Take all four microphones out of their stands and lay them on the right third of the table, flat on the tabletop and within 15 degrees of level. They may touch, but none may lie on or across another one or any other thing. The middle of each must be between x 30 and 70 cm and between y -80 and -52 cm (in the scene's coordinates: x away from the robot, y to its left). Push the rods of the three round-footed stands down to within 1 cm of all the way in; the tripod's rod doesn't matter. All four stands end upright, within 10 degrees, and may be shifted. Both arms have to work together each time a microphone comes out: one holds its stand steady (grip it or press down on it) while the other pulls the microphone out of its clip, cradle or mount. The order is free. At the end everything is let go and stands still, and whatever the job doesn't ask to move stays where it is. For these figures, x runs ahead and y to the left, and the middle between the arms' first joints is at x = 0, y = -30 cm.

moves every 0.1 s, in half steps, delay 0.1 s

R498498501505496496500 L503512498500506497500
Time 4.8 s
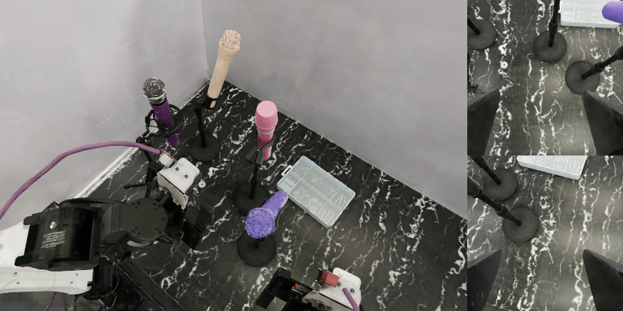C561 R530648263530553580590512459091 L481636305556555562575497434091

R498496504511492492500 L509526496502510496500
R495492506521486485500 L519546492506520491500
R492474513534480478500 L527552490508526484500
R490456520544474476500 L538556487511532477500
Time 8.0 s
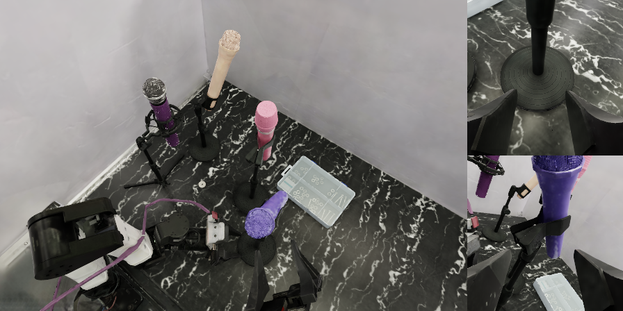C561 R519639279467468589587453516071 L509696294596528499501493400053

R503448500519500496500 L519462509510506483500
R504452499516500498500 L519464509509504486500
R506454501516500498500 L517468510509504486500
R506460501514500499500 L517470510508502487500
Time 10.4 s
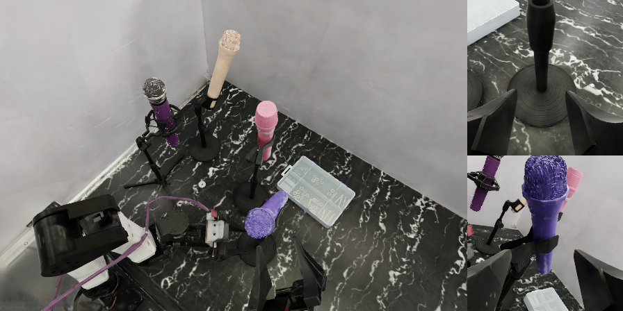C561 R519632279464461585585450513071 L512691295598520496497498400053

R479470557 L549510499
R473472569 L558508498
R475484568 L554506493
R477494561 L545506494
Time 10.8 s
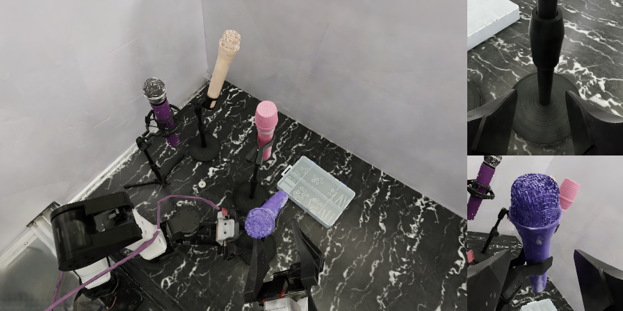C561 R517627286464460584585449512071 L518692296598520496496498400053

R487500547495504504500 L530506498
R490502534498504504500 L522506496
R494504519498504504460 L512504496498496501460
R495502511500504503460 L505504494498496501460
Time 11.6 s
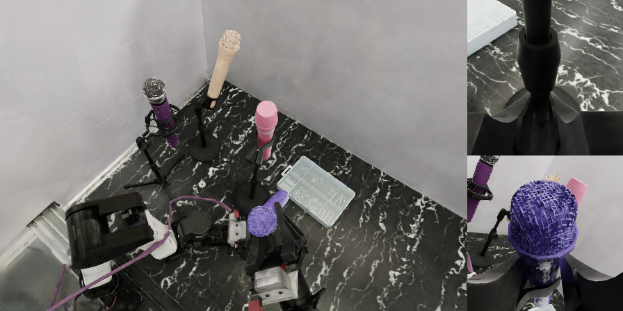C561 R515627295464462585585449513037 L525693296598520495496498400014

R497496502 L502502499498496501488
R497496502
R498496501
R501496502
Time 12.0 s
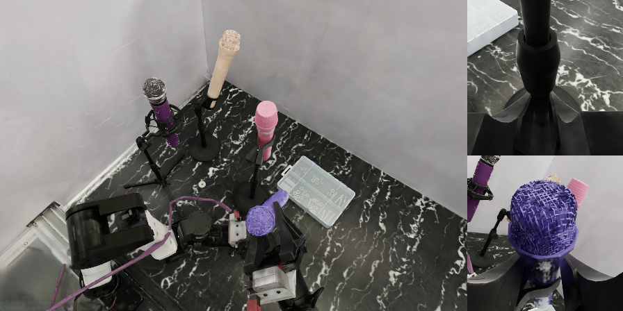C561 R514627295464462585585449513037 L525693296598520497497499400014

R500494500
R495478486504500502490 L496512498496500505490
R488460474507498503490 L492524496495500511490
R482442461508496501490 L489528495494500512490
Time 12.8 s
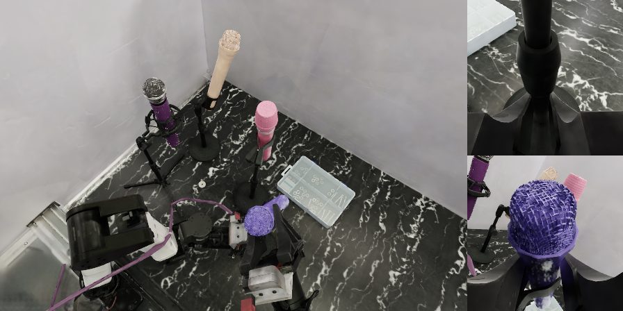C561 R513626293469466589587452511037 L526693294598520496496499400014

R455368424523488498490 L485536506493498515490
R465370434530486498490 L482538513492494516490
R464368433529486499490 L483536515492494516490
R475400444522488496490 L484534509493496515490
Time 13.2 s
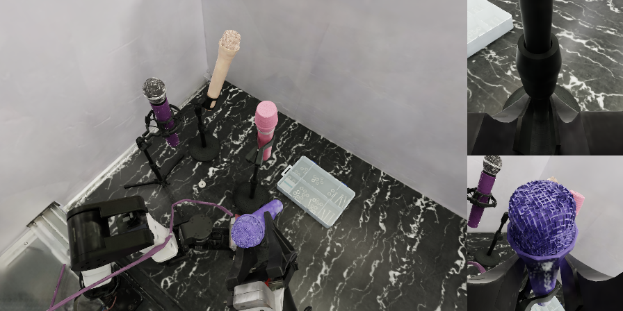C561 R508618287470466589587452512037 L526692293598519495495499400014

R469384441519490496490 L487528509494498512490
R465368434519490496490 L490522510496498508490
R474356447518490497490 L490516510497498507490
R486352461516490495490 L491512509497498507490
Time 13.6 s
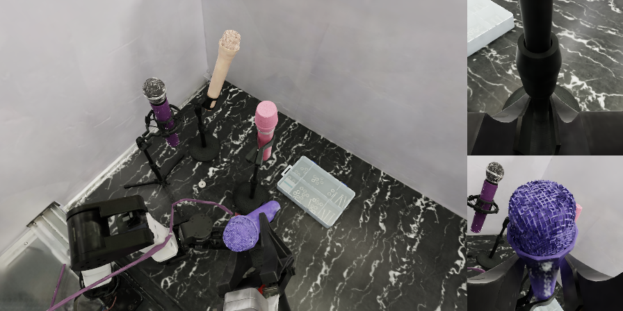C561 R505610285469467589587452512037 L526692294598520496496499400014

R508364480516492495490 L493508507500500503490
R519374492516492495490 L495502506
R514406492518492494490 L496502505
R509438491516494491490 L495500504
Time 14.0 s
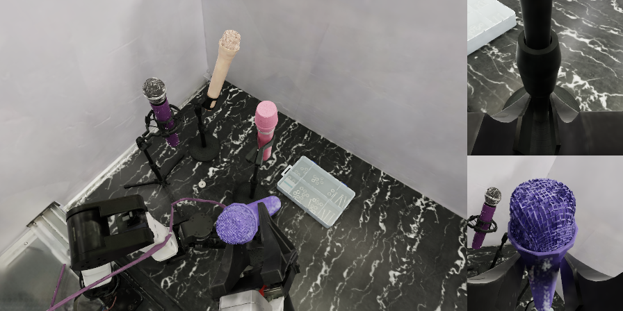C561 R504596284469466589588454513037 L526693295598520497497498400014

R497490492506492491490 L496480501
R493510497500492490490 L496460498
R493510497500492490490 L498452470502508499490
R493510497500492490490 L503444439502516496490
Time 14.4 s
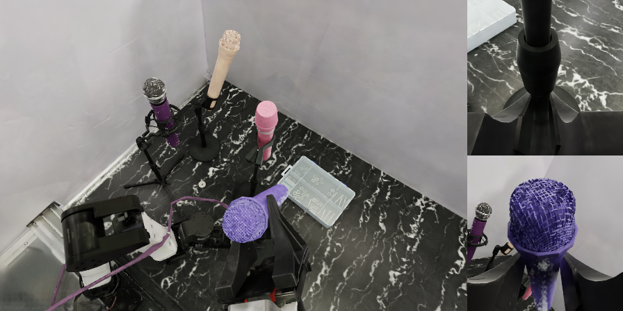C561 R506587283469459586588454509037 L525693295597524497498496400014

R496510498499494491490 L509444437505518489490
R499510498500496493490 L509446417505524486490
R499510498 L508446405504526482490
R499510498 L506446399506528481490
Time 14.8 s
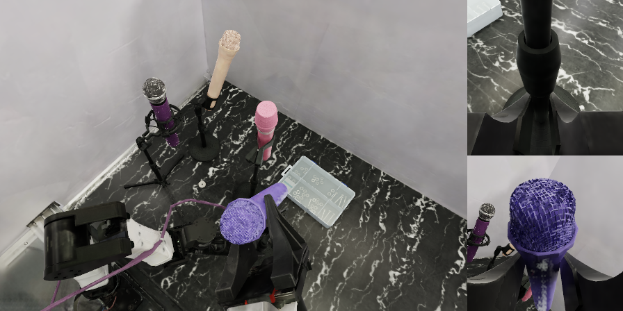C561 R505587283466459585586451512037 L525693288595529494495495400014

R500508500 L502446390505530479490
R502504499 L498444398504530478490
L496444416504524478490
L496452434504520478490
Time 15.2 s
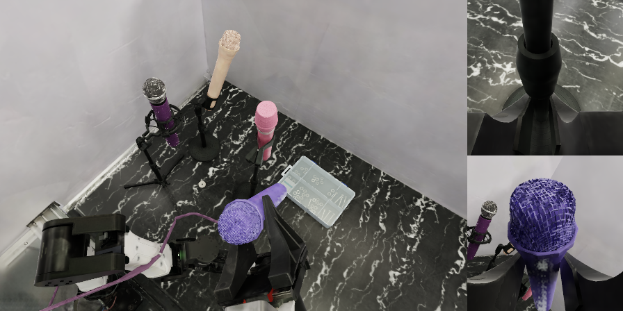C561 R505588283464460585586450513037 L525693275594530484485495401014

L497460445502518476490
R502498496 L499460458502514476490
R500498497 L502468469502514476490
R500496497 L504476475502512479490
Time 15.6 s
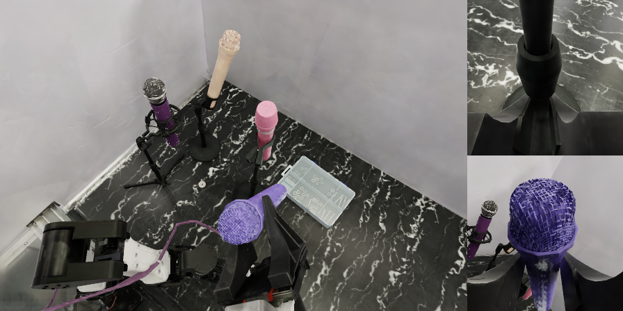C561 R505589283464461585586450513037 L524693269593530480481495402014

R500496497 L502480476502512479490
R500496497 L499482478502512482490
R500496497 L496488478501512484490
L495494476501512487490
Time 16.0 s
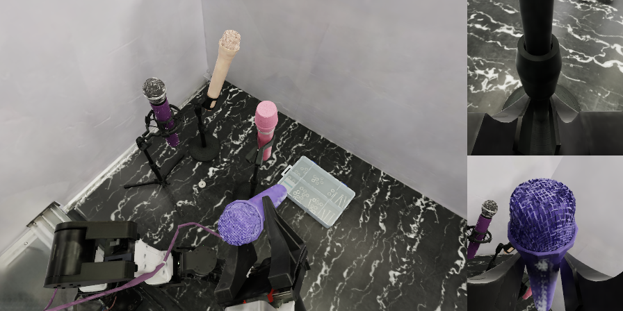C561 R505589283464461585586450513037 L526694268595526480480497402014

L494498477502512489490
L491502477500512490490
L491502477501512492490
L488502477501512494490
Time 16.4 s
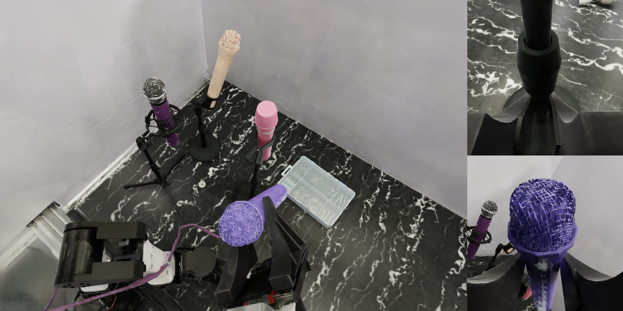C561 R505588283464460585586450513037 L526693268595522480480498402014

L486502478500512497536
L485502476500512497536
L486502478500512497532
L489494478501512494500
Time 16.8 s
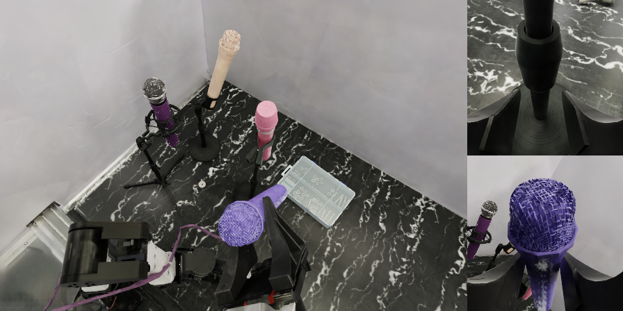C561 R505588283464460585586450513037 L526695268595523480480497402047

L495486479501510492500
L500478483503508490500
L503478490503506490500
L503484498503504493500
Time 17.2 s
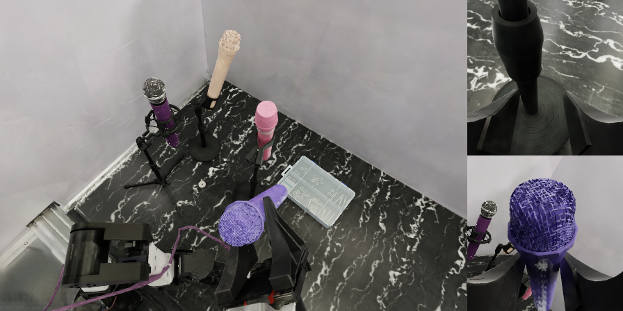C561 R505588283465460585586450512037 L525696265594523476476496403048

L502486503503500493500
L504490505
L502494506
L502498506
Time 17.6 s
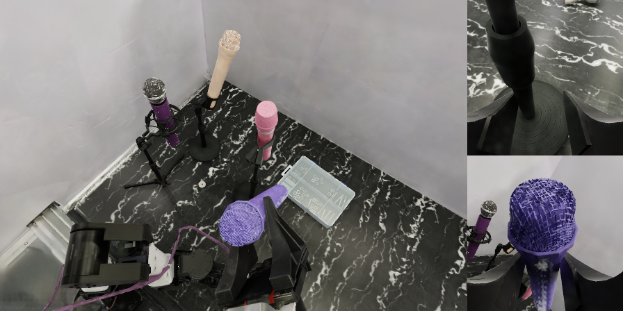C561 R505588283465460585586450512037 L525694264594521474474497403048

L500500507
L501502504
L501502504
hold
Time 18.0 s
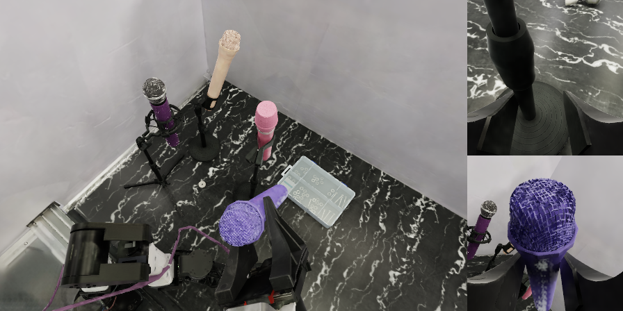C561 R505588283465460585586450512037 L525694265594520474474498403048

hold
R516510495492504503490 L495488506498502501500
R533522491485506506490 L489476513500506503500
R557538483477512509490 L485462516500510503500
R577550476472516516490 L481452521500514503500
R574554479470516517490 L479466515499516506500
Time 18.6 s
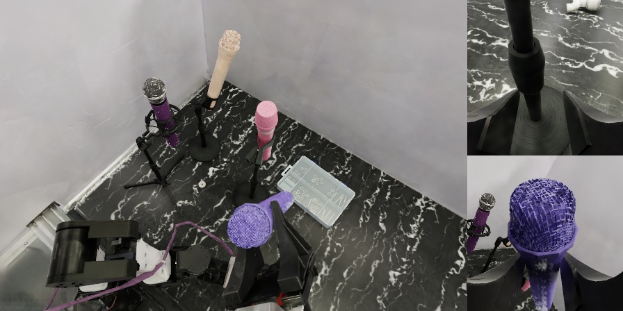C561 R509590281468465588587451512037 L524688267595518474474499403048

R570564481467516519490 L475474510498520511500
R570572484462514520490 L473476510498522514500
R571580486460514519490 L474468512497522512500
R574582483460516519490 L478454514497524510500
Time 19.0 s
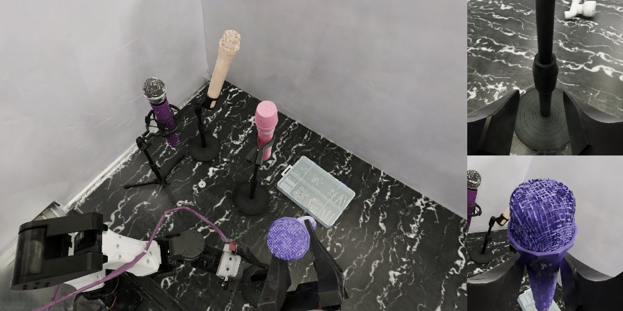C561 R521596277478474594591459509037 L521681271594518470469500405048

R571580478461516521490 L482448513497526510500
R564580479461514521490 L484450512497526510500
R565582477459512522490 L481448511495526511500
R564582476459512522490 L478448511495526511500
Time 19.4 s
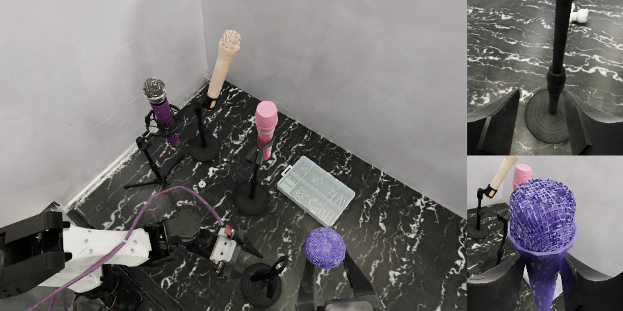C561 R533605273491489599594467505037 L519672275591518463462500407048

R561578475462510523490 L478450511494526512500
R556572472465510523490 L478444511495528511491
R555566470466508522490 L479442508494528512491
R552560470469508522490 L477442506494528512493
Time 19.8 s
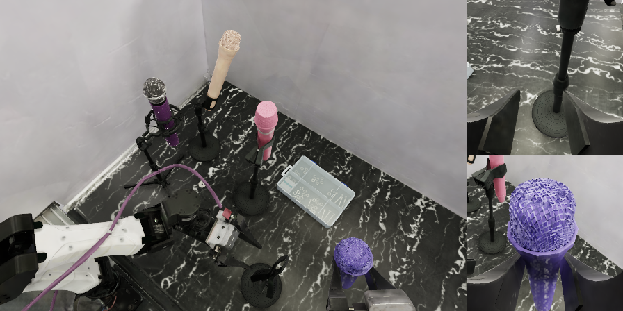C561 R545616269502507600597475500037 L518662279588519456455501411043

R554556468469508522490 L478440504493528510491
R551550468469508522490 L477438502493528510491
R549544472471508521490 L477440499493526510493
R551546475469508522490 L479438498493526510491
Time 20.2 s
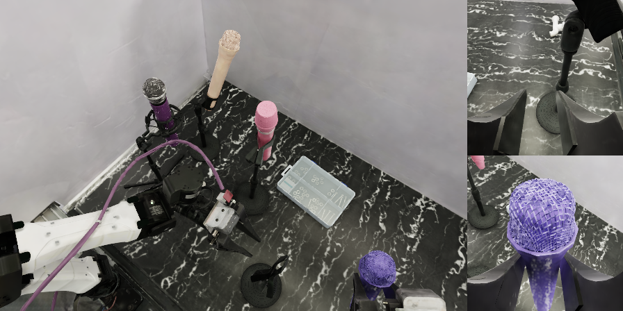C561 R556626263510523597598483494037 L517652282583520448447501415032

R553552474469508522490 L479440495490526510492
R551554475469508522490 L481444494488526511494
R552554472469508522490 L484448492487526512492
R553552474471508521490 L487450489488524514492
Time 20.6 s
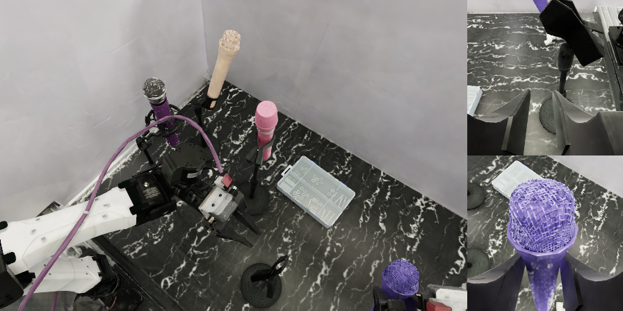C561 R566634258516540590599490486037 L516640282579519442440503420023

R551546475472506520490 L486450488487524512494
R554548473471508518490 L488446484487524512492
R554550473470506519490 L490444480485526511492
R553546474471506518490 L491446477485524513494
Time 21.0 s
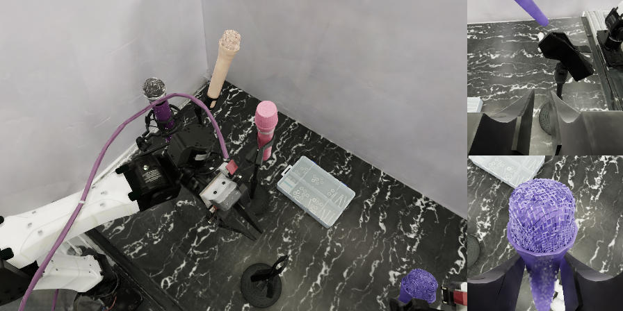C561 R576642253520555581598496478037 L517630282574520435433503425012

R554548473471508518490 L495446466484526512491
R554552473470508519490 L498444457484528512492
R552548472472508520490 L500446453483528510500
R558550471471510518490 L508450440483530510500
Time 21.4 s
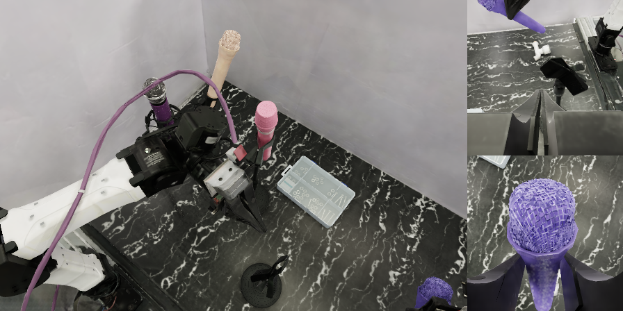C561 R584649249521567571596500472037 L519622281570519431429503430000

R560554467470512519490 L512458435481530508500
R558552468470512517490 L516462434481530508500
R563554467468514518490 L519468437481528508500
R560558464468514518490 L522470442485526506500
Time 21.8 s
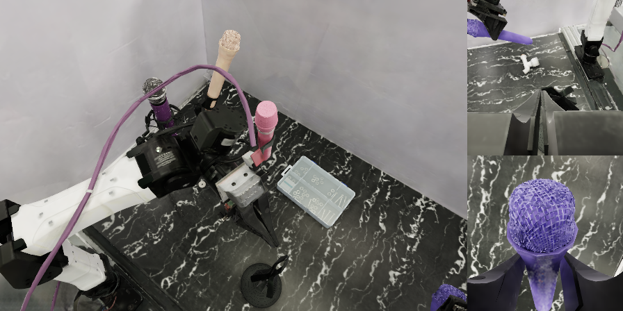C561 R595657245519579558593503464037 L523614272560517422421501439000

R559556465468514518490 L520474446485522503500
R559560462467514519490 L520476449487520502500
R558562461467516519490 L519480454487520502500
R556562462467516519490 L519492459486518505500
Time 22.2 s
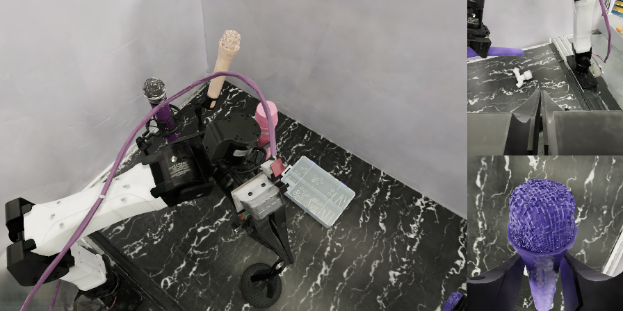C561 R605665241517588544590504456037 L527610264554513417416502445000

R554568458467516519490 L520506463487516509500
R551570458467516519490 L518512467488514511500
R549572459467516519490 L515514469491514511500
R534554465475512516490 L511514477491512511500
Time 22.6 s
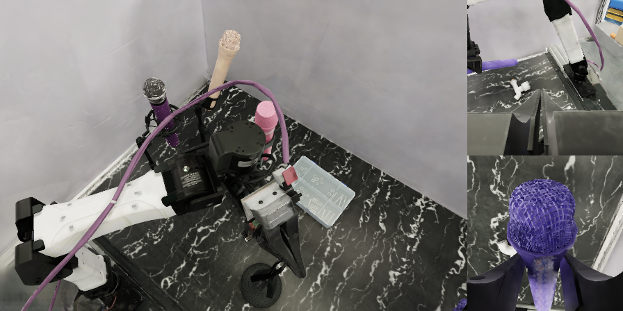C561 R615675237514595528586503449037 L530608259550509414414503450000

R528558467476512515490 L509516481492510513500
R525564467477512516490 L505516484492510513500
R531572468477514516490 L505516484492510513500
R526564471479512515490 L504518485492508513500
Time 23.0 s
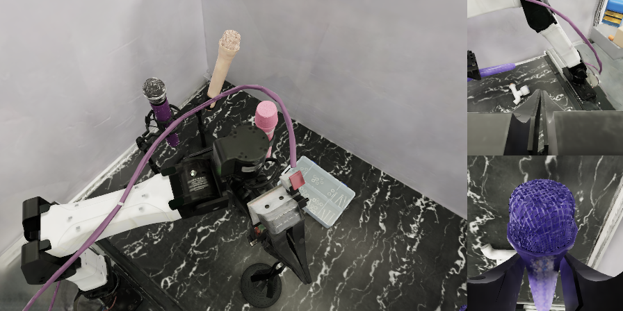C561 R621684234511598518584501445037 L532607258549507413413504452000

R516564471483512515490 L503520488493508515500
R507554475487512512490 L500522490493506515500
R506546481490510510490 L501520492493506515500
R507548485491510509490 L501520492493506515500
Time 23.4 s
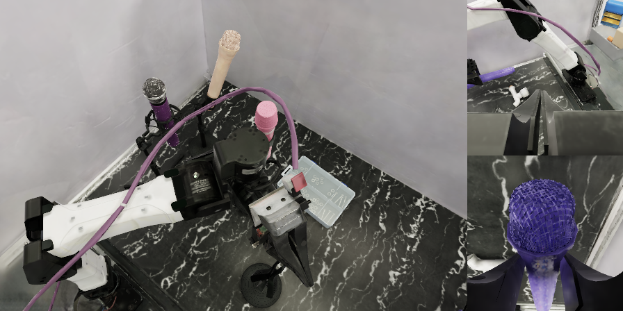C561 R624692232507599510582500443037 L532607257548507412412504452000

R506540488493510507490 L500520493493506515500
R505536489495508506490 L500520493495506514500
R503530490496508505490 L499516496497504510500
R500530490499508506490 L499510498497502507500
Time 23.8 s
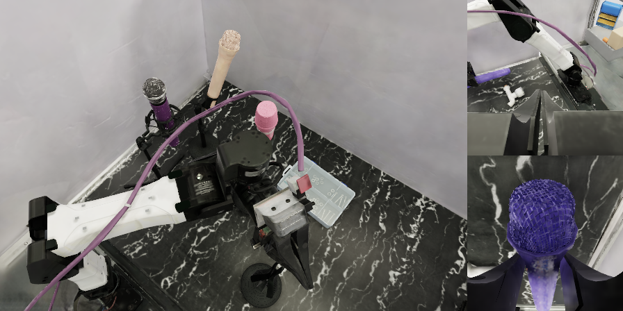C561 R626698231506600507581499442037 L532609256546507411411500454000

R497534490497508507490 L496504498
R493540487497508510490
R489544485495508511490
R488544484495508511490
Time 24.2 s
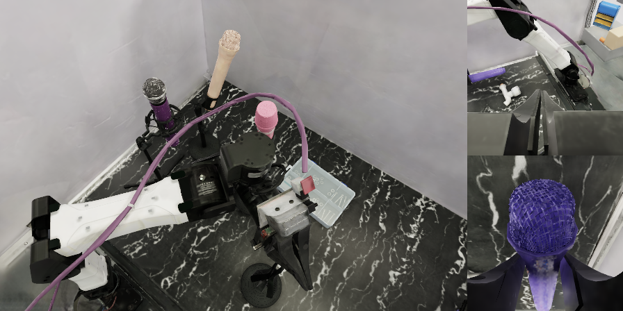C561 R627699231508599508581498442037 L532610256545507411411497455000

R488538484495508511490
R488532484495506511490
R489526485495506511490
R487526485495506511490
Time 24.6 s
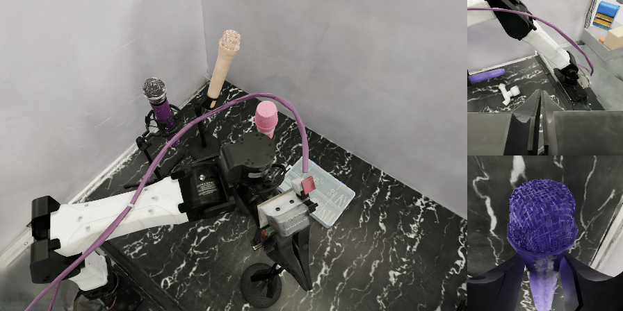C561 R627701231508599507581498441037 L532610256545507411411496455000

R487524485495506511490 L500496500
R488524484495506511490 L500496500
R487522485495506511490 L500496500
R486516488496506508490 L500496500
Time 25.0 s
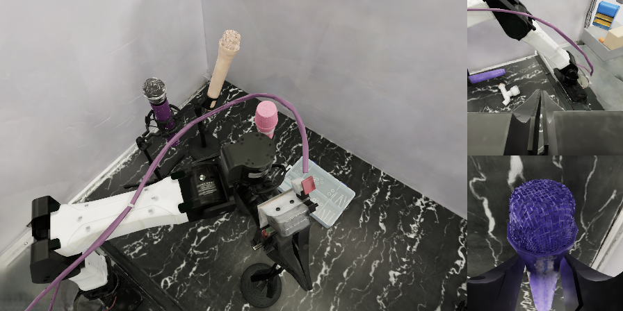C561 R627703231507600507580499440037 L532611256545507411411496455000

R487508492497504507490 L500496500
R490498497 L500496500
R496494501 L500496500
R497494502 L500496500
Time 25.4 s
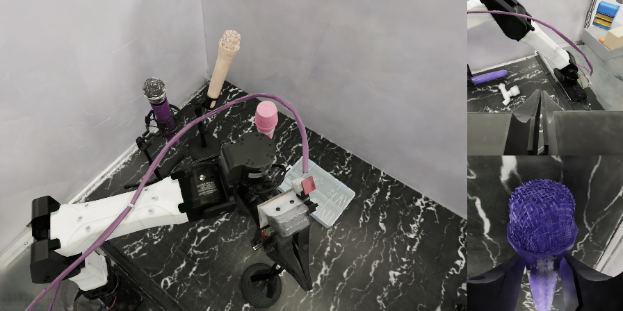C561 R626705229504600505579500438037 L532611256545507411411496455000

R500494503 L500496500
R502494503 L500496500
R502494503
R504494505
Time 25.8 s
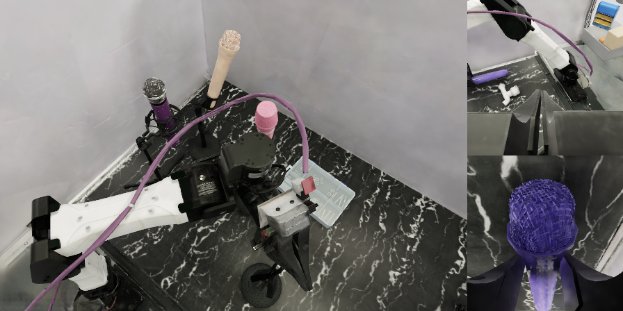C561 R625705229503600504579500438037 L532611256545507411411496455000

R505494504
R505494504
R505496504
R504496505
R502496503
R502498503
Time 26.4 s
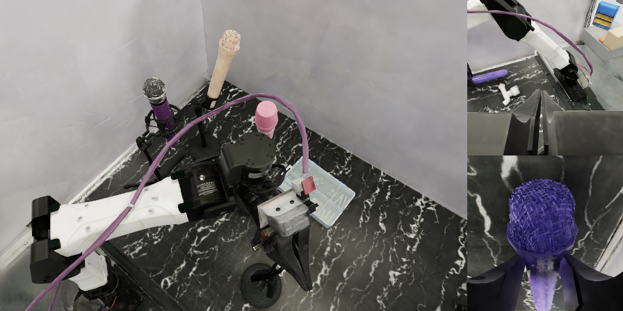C561 R626704229503600505579500438037 L532611256545507411411496455000

hold
R501510502 L498510501
R501522502 L498522501
R498528501 L497542500
R497536500 L496560501
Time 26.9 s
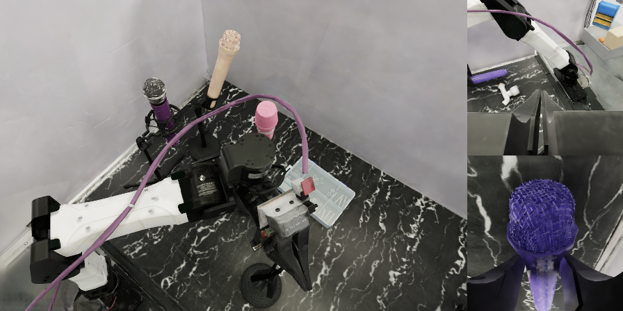C561 R626704229504600505579500438037 L532612256545507411411496455000

R495534496498498501519 L498560501
R492532496500498503519 L500554503
R493526497500498503518 L502556503500500503500
R493524497 L505566504498500514500
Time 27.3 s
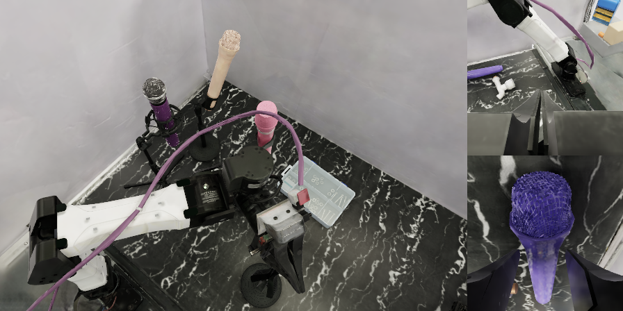C561 R626706230505600505579500438053 L532621255545508411411493455000

R493502497 L505582504493500527500
R492482496501498502500 L505610504488500541500
R492480496 L505610504488500541500
R493452497505498496500 L505618504488500541500
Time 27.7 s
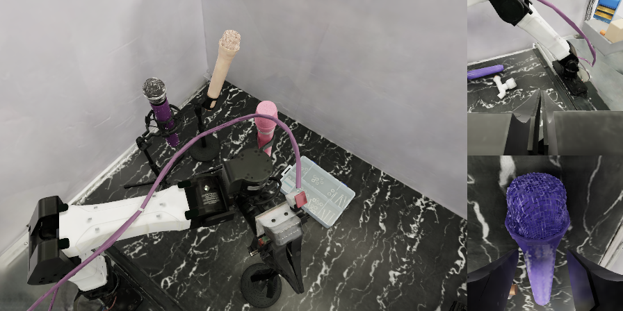C561 R627706230505600506579499438054 L532622255545508411411494455000

R493422500511498492500 L502624503488500541500
R495404504515500489500 L501626502488500541500
R493380507523500481500 L501632502488500541500
R488374511531500478500 L498634501488500538500
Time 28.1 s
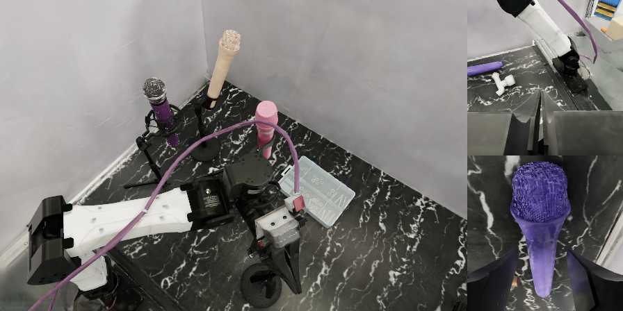C561 R626701230507600507579499438054 L532627255545508411411493455000

R487390509531498478500 L498630501488500538500
R482404516534498475500 L497638500487500539500
R483416525537500473500 L496642501488502541500
R481432528535500477500 L494650499486502542500
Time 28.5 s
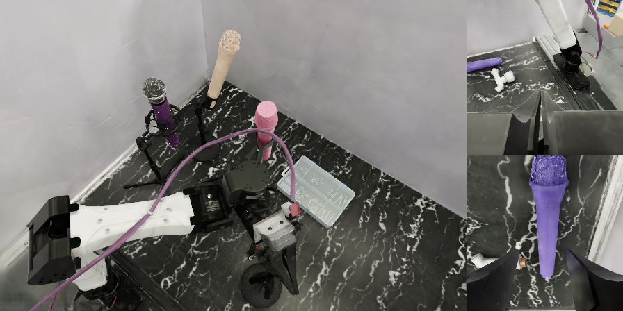C561 R623685231517597519579499439054 L531632256546508411411494454000

R486436532534500475500 L492656499486502545500
R496452532528500480500 L489642498486502542500
R499470526521500488500 L488642497487502544500
R504482522514500492500 L485644496487502544500
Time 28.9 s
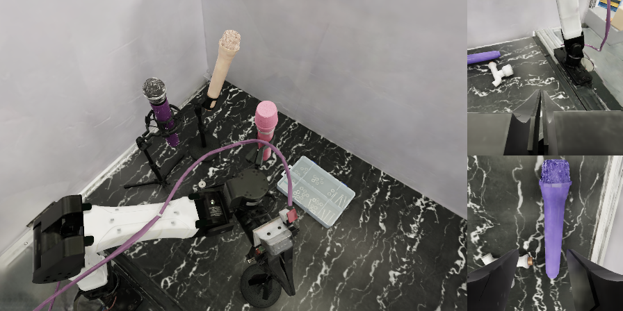C561 R621679232525592530578498438054 L532640256546508411412492454000

R501488519511500495500 L485638496486502545500
R499490516509500496500 L482634496484502549500
R498490514509498496500 L482632496483502552500
R498490511508498497500 L485632496483500555500
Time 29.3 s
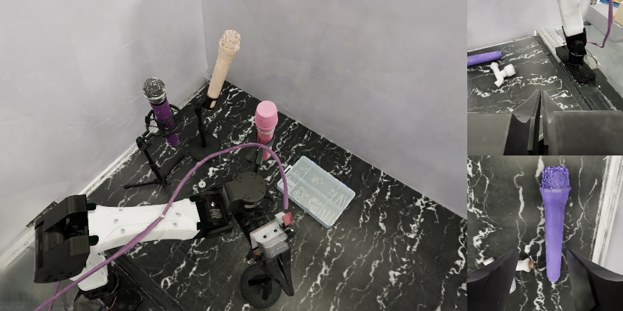C561 R621678233526591532578499438054 L531642255545508411411497454000

R499488508505498496500 L489606498486500545500
R502486506 L493582500489500533500
R501492502 L496556501492500523500
R500496500 L498530501497500512500
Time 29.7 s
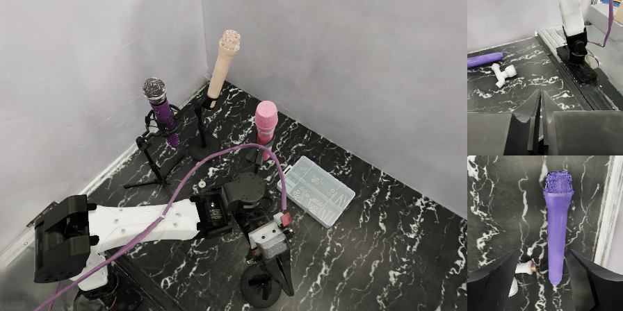C561 R621677234527590534579500438054 L531642255545507411411498454000

L498502501497500507500
L498474501500500503500
L498468501
L494442509500498500500
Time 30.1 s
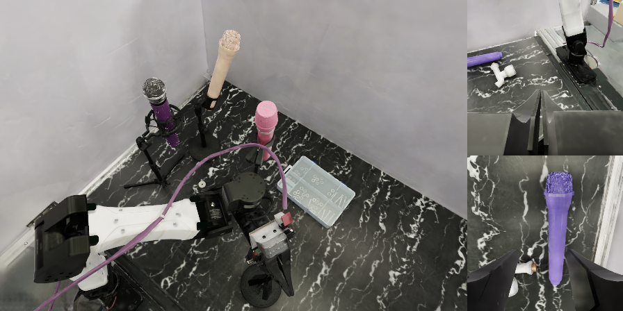C561 R621677235527590535579500438054 L532641255545508411411497454000

L488422518502494499500
L488434518
L478440538500486500500
L473458564500476503500
